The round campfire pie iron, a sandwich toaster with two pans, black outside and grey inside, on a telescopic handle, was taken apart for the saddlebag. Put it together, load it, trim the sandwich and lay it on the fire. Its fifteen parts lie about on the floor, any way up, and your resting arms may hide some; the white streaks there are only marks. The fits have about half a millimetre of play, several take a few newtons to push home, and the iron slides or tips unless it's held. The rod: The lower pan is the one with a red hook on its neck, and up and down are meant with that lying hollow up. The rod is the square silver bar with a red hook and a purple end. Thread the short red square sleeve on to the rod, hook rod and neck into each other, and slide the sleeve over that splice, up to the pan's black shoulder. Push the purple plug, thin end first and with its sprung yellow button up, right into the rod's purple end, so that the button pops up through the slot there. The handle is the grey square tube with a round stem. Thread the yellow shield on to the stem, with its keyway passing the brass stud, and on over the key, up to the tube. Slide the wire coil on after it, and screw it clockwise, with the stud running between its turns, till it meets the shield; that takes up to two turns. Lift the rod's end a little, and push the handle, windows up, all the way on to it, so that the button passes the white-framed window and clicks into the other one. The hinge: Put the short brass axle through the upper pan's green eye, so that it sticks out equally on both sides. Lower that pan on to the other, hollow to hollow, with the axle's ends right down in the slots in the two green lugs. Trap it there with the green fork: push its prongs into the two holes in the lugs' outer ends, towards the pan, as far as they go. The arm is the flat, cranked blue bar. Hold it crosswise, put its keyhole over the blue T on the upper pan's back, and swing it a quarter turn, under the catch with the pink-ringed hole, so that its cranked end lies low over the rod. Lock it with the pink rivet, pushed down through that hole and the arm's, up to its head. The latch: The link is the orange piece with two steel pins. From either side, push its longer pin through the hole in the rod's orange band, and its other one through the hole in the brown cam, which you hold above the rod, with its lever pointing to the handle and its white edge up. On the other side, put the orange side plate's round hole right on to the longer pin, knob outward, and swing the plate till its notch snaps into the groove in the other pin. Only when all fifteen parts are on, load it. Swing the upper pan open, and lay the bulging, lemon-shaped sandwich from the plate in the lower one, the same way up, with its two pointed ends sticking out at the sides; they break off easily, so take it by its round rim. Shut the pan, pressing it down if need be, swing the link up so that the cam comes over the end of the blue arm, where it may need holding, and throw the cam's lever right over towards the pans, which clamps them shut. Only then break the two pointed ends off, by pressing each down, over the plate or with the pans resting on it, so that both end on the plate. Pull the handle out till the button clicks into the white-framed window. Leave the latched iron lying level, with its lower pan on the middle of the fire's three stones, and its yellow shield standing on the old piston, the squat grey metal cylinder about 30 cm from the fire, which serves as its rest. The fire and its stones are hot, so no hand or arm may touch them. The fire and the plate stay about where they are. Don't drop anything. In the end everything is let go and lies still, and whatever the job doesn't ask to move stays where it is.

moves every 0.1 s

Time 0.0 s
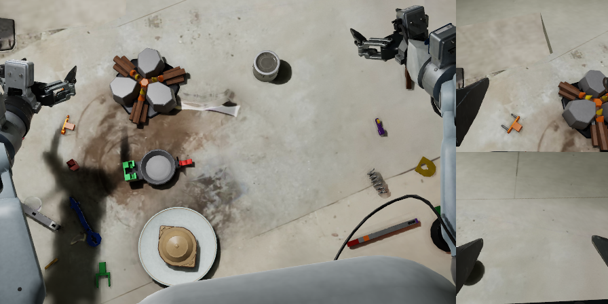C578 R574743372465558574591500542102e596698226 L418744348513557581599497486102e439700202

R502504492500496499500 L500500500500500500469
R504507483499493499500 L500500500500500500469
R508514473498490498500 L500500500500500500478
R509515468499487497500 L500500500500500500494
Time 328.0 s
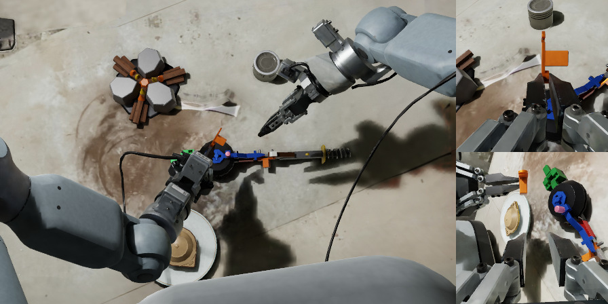C578 R520760315433557453525577558023e605650303 L498767312535556575587510451007e416656278

L521497498504501499495e500518489
L521499495503501498495
L517499497503502498495
L512499498
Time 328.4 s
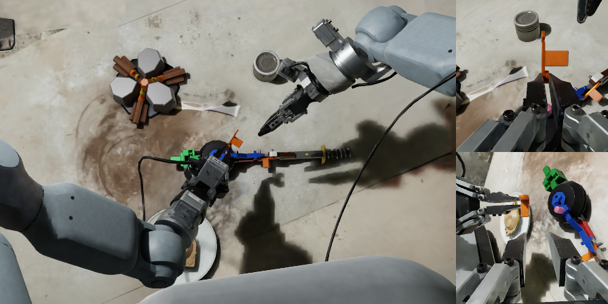C578 R520760316433557453525577558023e605649303 L506766311538552576586511450007e417661275

L508501500
Re496496504 L509502501e500509493
Re496495505 L508503501e499510492
L505504501
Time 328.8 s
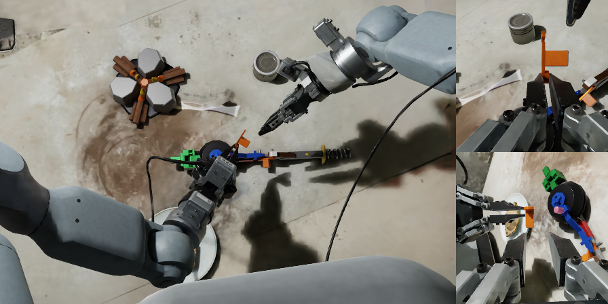C578 R520760316432557453525577558023e604648304 L509767311538552576586511450007e418664274

L505503501
L507503500
L506503500
L503502500
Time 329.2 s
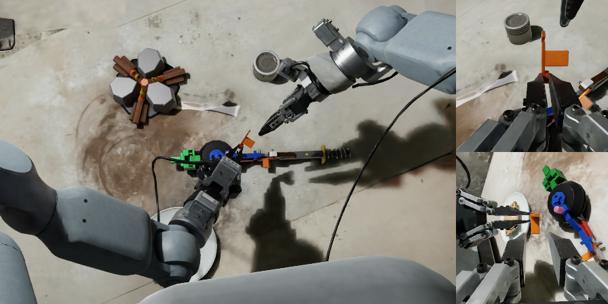C578 R520760316433557453525577558023e604648304 L512768312539552576586511450007e420666274

Le498503496
Le497503496
L498500501
hold
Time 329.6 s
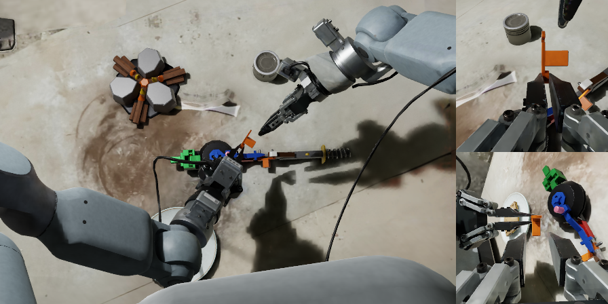C578 R520760316433557453525577558023e604648304 L512768312539552576586510450007e420666273

hold
L498500500
L498500500
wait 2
R495505497
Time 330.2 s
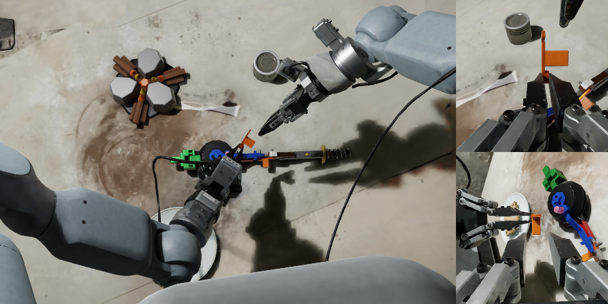C578 R520761316433557453525577559023e604648304 L512768312538552576586511450007e420666273

R491508494499500499500
R491508492
R494506495
R495505496
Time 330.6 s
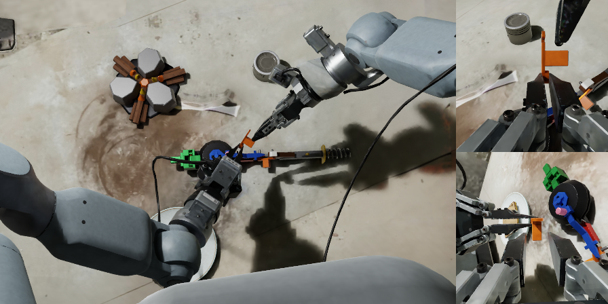C578 R517763313433558453525577558023e602650304 L512768312538552576586511450007e420666273

R494505496
R495505496
R495504497
R495504497
